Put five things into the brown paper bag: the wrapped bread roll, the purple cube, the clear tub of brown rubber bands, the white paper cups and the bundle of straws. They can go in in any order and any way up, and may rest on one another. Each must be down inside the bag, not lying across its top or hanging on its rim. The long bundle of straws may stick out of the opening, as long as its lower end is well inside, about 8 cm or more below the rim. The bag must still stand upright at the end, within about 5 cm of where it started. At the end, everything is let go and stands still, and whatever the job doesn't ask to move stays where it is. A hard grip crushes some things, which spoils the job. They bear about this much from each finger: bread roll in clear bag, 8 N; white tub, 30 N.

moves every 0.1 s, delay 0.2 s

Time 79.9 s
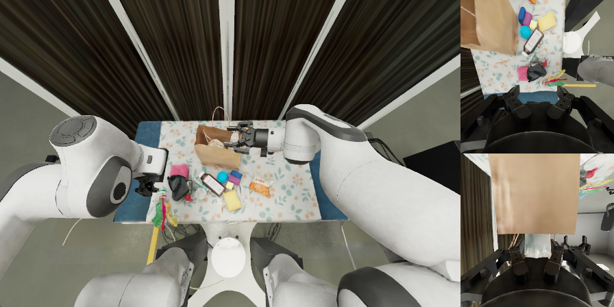C568 R494645328403517517483499402060e557557224 L434641285501600501495501400085e430560165

hold
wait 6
R505496499
R510492498
R518485496
R523481494
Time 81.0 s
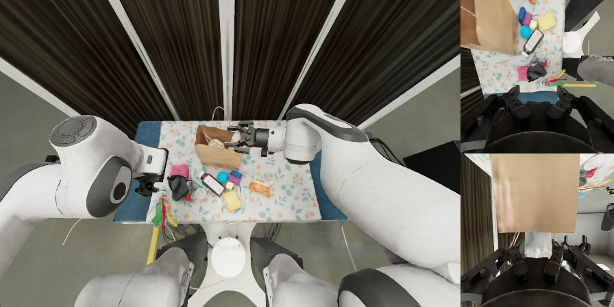C568 R496643328403517517482499402060e557557222 L434641285501600501495501400085e430560165

R533475493
R540471491
R539473491
R532477492
R518487495
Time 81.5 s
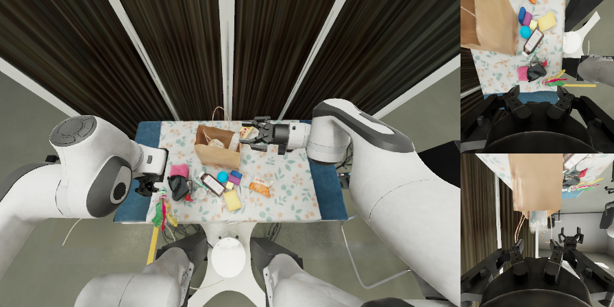C568 R513630325403517518482500402060e559554214 L434641285501600501495501400085e430560165

R511491498
R504497499
hold
hold
hold
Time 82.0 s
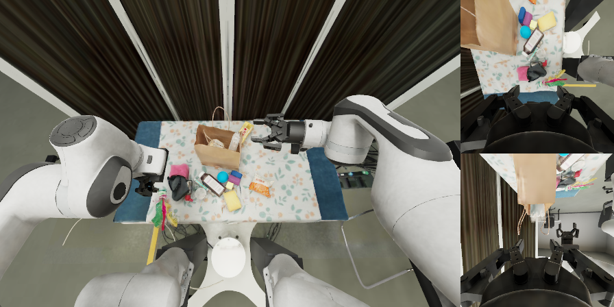C568 R519626324403517517482499402060e559553210 L434641285501600501495501400085e430560165

hold
hold
hold
hold
hold
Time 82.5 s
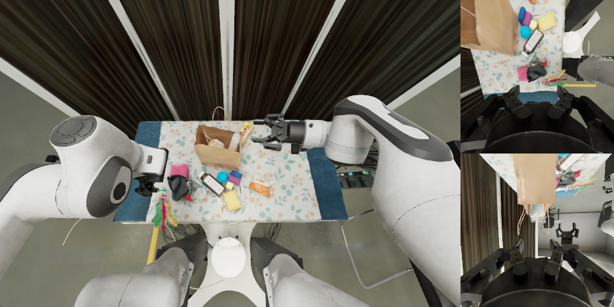C568 R519626324403517517482499402060e559553210 L434641285501600501495501400085e430560165

hold
hold
hold
hold
hold
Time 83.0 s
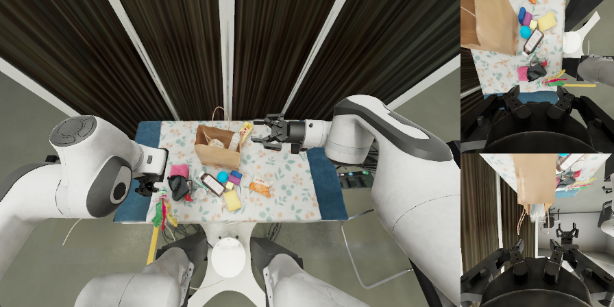C568 R519626324403517517483499402060e559553210 L434641285501600501495501400085e430560165

done
